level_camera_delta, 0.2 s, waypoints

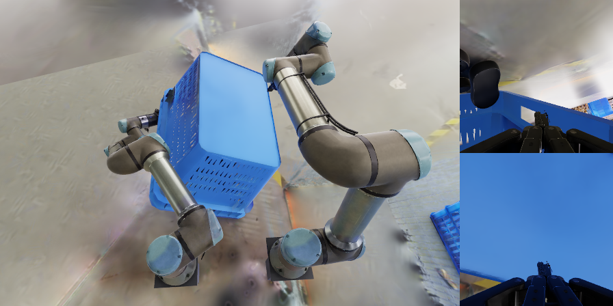R 168 778 794, -39 91 12, -29 -25 92, 1. L -392 1252 1045, 69 41 60, -52 -29 80, 1. Camera 1458, -1 85 52, 100 1 0

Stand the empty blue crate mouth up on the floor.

R500500500500500500499 L507501505500501500501
